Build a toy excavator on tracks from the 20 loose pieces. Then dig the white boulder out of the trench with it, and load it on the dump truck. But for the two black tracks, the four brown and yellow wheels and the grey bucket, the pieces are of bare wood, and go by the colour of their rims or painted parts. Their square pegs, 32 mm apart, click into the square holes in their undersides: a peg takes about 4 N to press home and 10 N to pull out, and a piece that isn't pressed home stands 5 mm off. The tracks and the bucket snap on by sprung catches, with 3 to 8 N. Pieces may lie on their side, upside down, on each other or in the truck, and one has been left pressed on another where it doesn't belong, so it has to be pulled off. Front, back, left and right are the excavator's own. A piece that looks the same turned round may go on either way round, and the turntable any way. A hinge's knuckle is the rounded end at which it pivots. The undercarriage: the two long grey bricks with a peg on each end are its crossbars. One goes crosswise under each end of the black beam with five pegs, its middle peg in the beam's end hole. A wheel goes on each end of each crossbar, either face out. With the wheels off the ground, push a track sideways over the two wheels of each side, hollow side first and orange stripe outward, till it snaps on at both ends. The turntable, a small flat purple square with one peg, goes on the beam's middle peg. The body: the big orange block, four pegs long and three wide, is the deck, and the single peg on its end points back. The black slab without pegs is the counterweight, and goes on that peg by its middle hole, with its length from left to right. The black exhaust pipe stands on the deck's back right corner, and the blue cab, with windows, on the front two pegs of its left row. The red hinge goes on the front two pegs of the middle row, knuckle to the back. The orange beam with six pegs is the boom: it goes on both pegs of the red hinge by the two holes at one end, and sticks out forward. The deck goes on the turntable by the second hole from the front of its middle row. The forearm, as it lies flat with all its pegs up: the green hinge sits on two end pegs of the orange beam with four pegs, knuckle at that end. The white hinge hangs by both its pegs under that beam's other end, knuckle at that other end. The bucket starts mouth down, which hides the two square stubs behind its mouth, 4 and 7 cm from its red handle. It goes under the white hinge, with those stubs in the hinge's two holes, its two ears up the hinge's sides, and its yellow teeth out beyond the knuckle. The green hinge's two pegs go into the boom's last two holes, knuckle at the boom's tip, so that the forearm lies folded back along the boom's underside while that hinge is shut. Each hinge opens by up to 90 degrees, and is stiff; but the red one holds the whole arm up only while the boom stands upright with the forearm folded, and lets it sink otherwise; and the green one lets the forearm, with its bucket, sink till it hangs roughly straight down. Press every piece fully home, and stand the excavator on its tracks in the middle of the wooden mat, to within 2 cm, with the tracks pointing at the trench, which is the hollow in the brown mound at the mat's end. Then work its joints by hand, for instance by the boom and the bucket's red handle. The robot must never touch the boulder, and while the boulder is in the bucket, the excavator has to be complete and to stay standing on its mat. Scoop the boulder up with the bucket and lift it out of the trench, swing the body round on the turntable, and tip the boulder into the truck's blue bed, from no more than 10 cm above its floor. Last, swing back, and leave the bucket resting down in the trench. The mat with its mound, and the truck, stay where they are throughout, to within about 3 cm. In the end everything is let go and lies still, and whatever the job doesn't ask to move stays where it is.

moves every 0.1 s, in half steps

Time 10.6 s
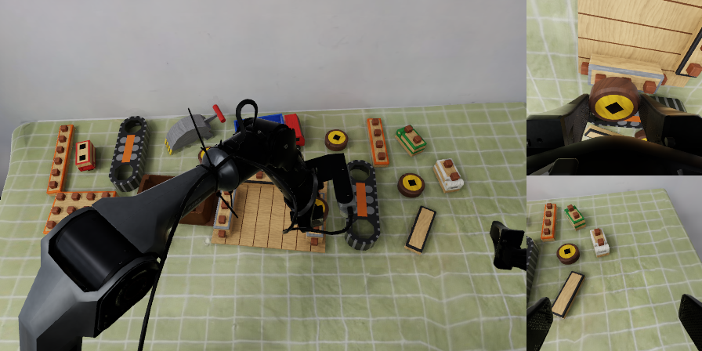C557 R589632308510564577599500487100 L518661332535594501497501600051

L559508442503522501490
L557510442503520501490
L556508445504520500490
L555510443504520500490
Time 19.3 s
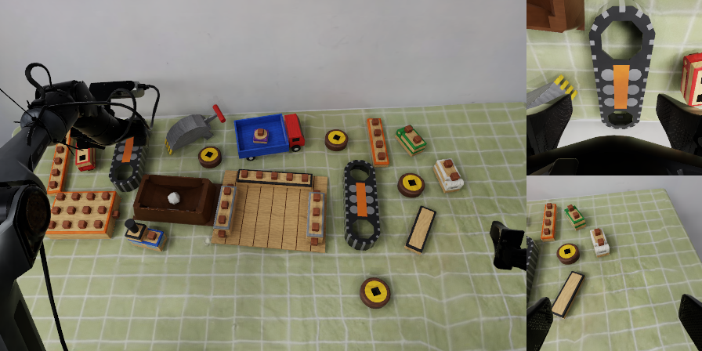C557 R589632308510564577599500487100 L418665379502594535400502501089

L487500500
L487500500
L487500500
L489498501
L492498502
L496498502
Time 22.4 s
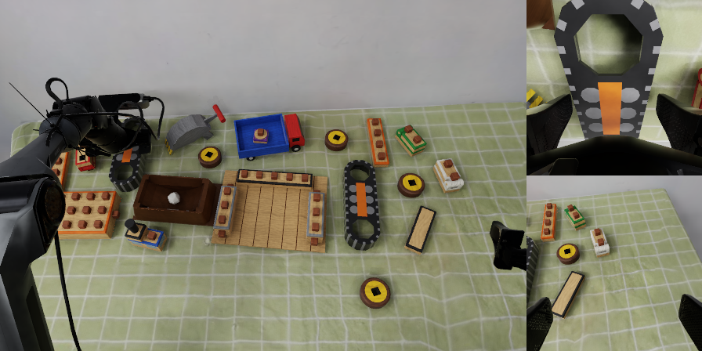C557 R589632308510564577599500487100 L415677384500594535400500499089

hold
hold
hold
hold
L500500500500502500461
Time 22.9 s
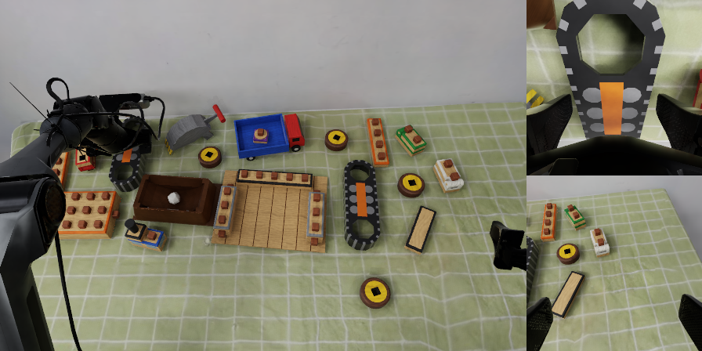C557 R589632308510564577599500487100 L416677384500594535400500499081

L500500500500502500461
L500500500500500500476
L500500500500500500488
L500500500500500500488
L498500501500500500488
L498482501
L500464500
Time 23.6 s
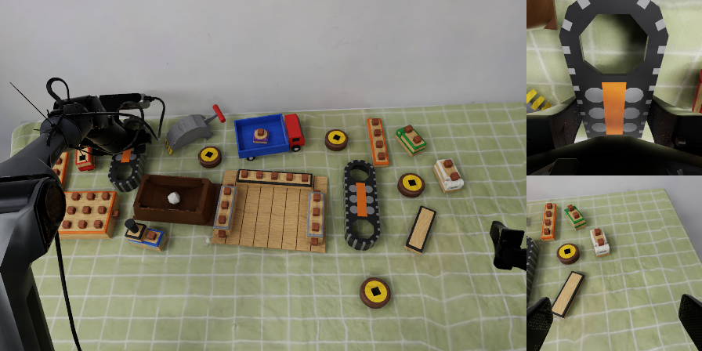C557 R589632308510564577599500487100 L416677384500594535400500500063

L498430501
L499400503
L519382498501510502490
L540382490501518502490
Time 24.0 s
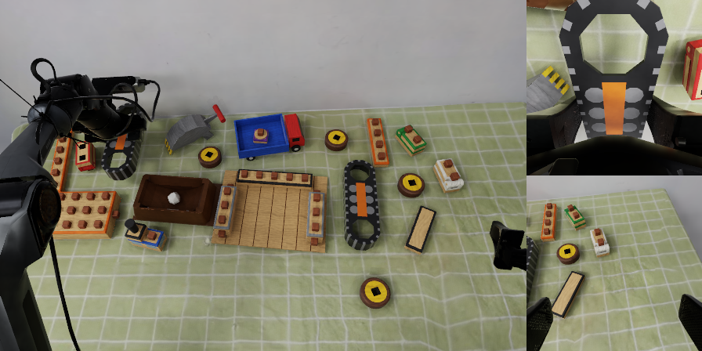C557 R589632308510564577599500487100 L417664384501594535400501502063

L561414480497528504490
L579444476495536504490
L568468479495532504490
L569478477496534502490
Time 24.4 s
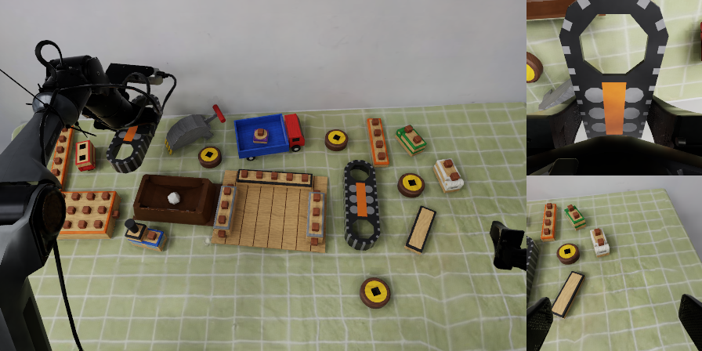C557 R589632308510564577599500487100 L428656381505595532402498520063

L574478474496536502490
L561480478498530501490
L566484471496532500490
L572486466496534500490
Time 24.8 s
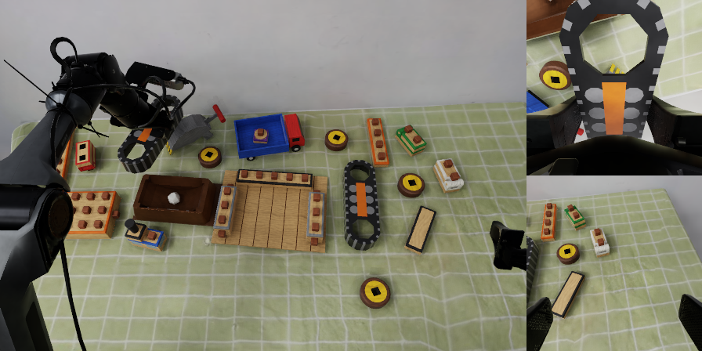C557 R589632308510564577599500487100 L437655379509595530406497535063

L561488469496528500490
L566488467497532499490
L571488463496536500490
L557490467496530500490
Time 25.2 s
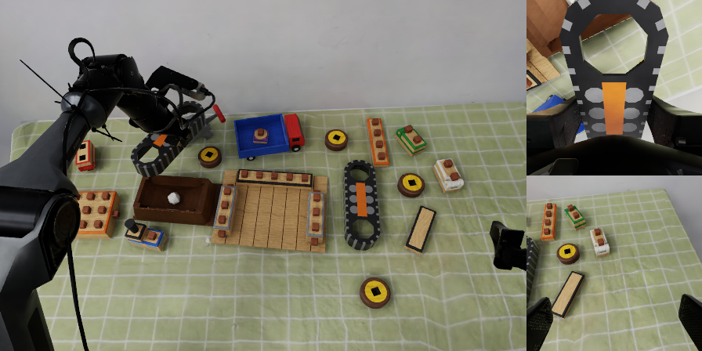C557 R589632308510564577599500487100 L448654374513596526416497554063

L564490461496532500490
L568490457497536499490
L556492463497530499490
L560492459497532499490
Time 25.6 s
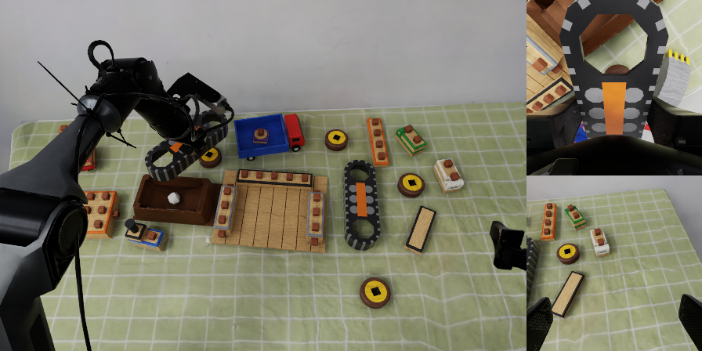C557 R589632308510564577599500487100 L458654369517596522427497569063

L564492453497536499490
L552490460497528499490
L556490454497532499490
L562492449496536500490
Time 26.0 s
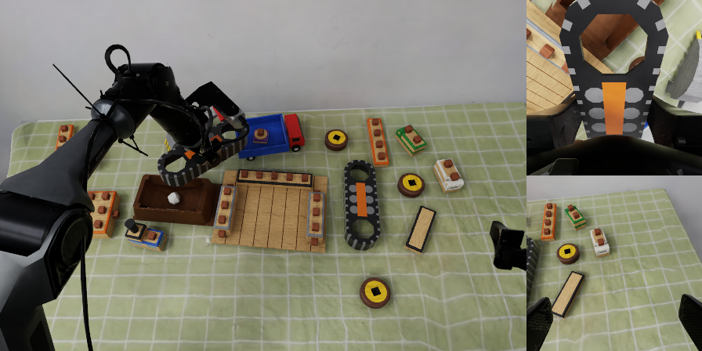C557 R589632308510564577599500487100 L467653363520596518441498580063

L548494456496530500490
L554494450497532499490
L558492444497536499490
L545492455497528499490
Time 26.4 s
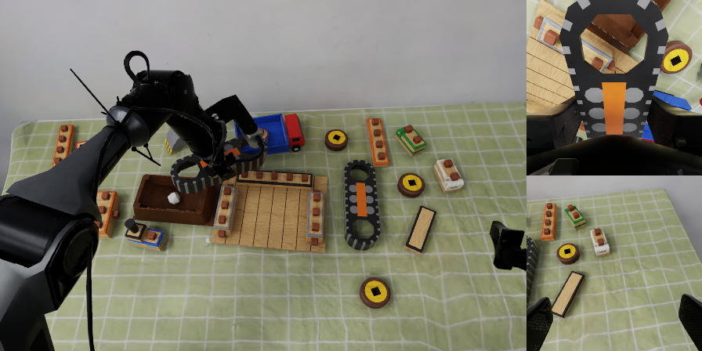C557 R589632308510564577599500487100 L474654357522597513455498589063

L550492450496532497490
L552494441496536497490
L541494450496530497490
L546494443496534497490
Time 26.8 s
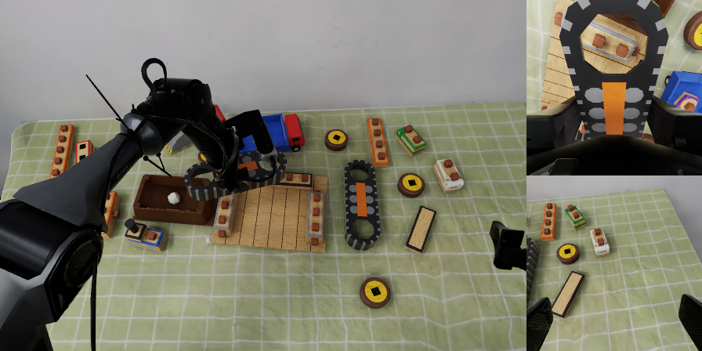C557 R589632308510564577599500487100 L483654349525596508474498597063

L550494437496536497490
L538494449496528497490
L542494443496532497490
L545494435496538497490
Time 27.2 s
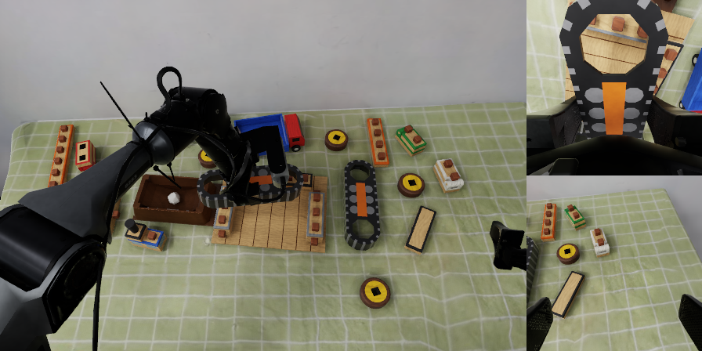C557 R589632308510564577599500487100 L489654342527596504491499600063

L533494447496530497490
L537496438496534497490
L540496430496536497490
L529496444496528497490
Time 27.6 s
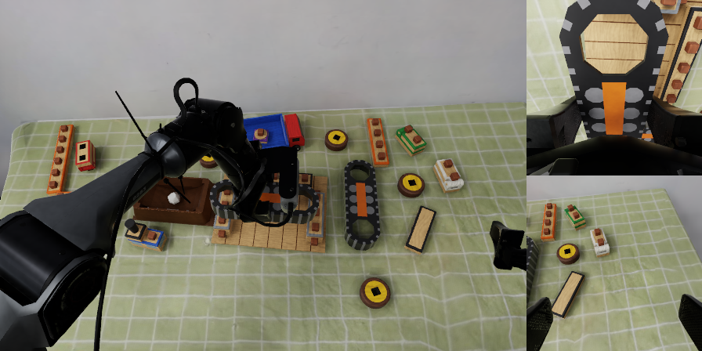C557 R589632308510564577599500487100 L495654333527596498511499599063

L533496438496532497490
L536498430496536495490
L538500416496544495490
L542502410496548495490
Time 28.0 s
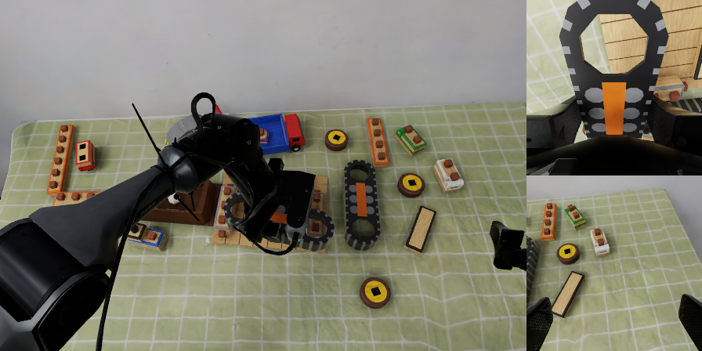C557 R589632308510564577599500487100 L501655323528596492531499595063

L539504409496548495490
L535506409495548494490
L530512409495548494490
L529518411497548493490
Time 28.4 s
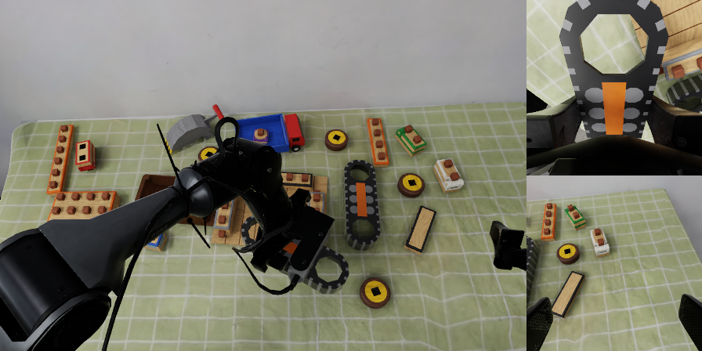C557 R589632308510564577599500487100 L507657309526595482556500583063

L520512438497532493490
L514532458497520495490
L510550473497512495490
L509560476498510496490
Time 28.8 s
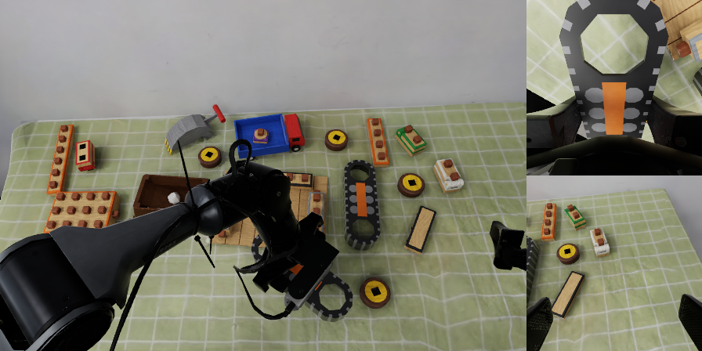C557 R589632308510564577599500487100 L508662302526594479566499575063

L506550480497508499490
L502546486
L499540489
L500540491
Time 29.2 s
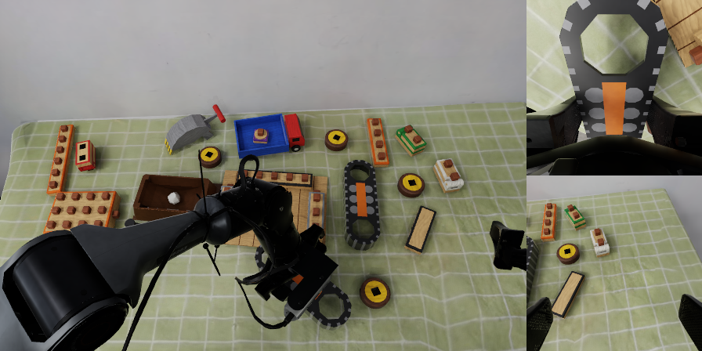C557 R589632308510564577599500487100 L509670301526594479569497573063

L500536491
L500528491
L499524489
L499522489
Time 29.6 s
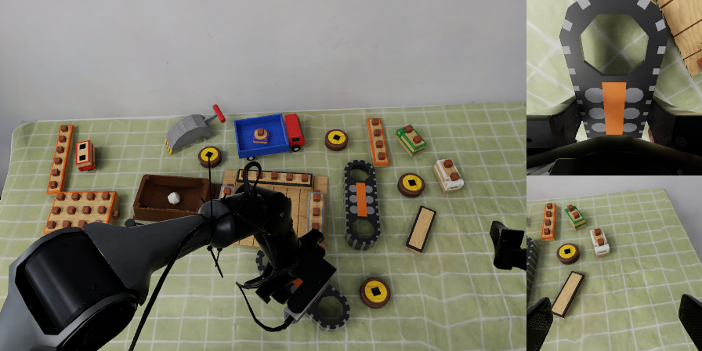C557 R589632308510564577599500487100 L509674301526594479569497573063

L500522491
L500522491
L499522489
L498516490
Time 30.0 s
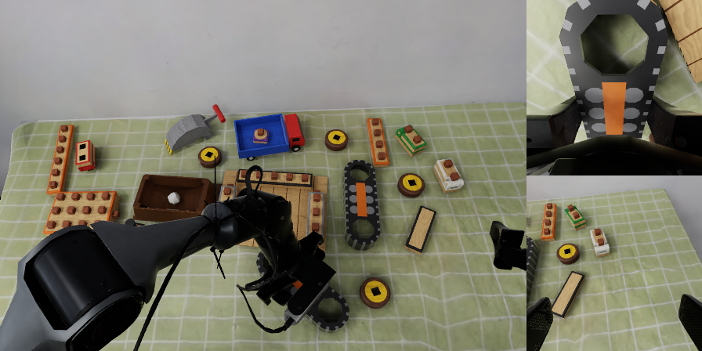C557 R589632308510564577599500487100 L509677301526594479569497573063

L498510490
L498508490
L498508490
L498508490
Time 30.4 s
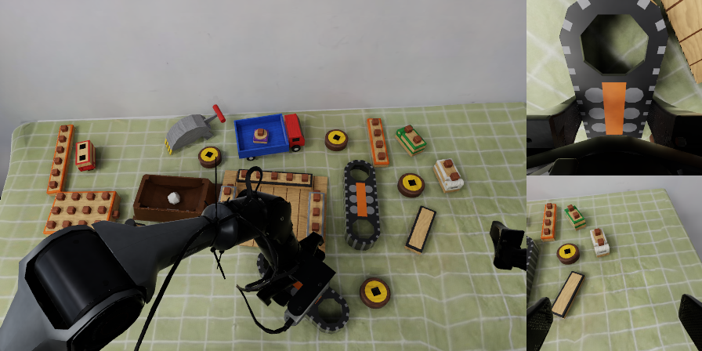C557 R589632308510564577599500487100 L509677301527594479569497573063

L498506492
L497506493
L497506493
L497506495
L497506495
L497504495
L497504495
L497504495
L497504495
L498504496
L498504496
L498504496498500501516
